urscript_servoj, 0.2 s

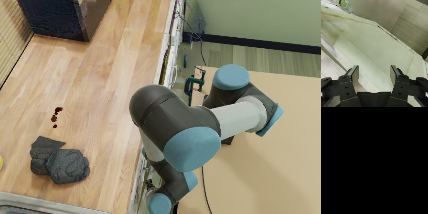R joints -133 -33 128 -174 -114 199, 231 300 -225, 18 -40 -90, -46 77 -43, 50. Camera 136 656 959, 9 -55 -83, -99 -16 0
servoj([-2.3191, -0.5803, 2.2388, -3.0356, -1.9844, 3.4792])
rq_move(104)

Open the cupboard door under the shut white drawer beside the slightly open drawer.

servoj([-2.3208, -0.5761, 2.2552, -3.0502, -1.9652, 3.4413])
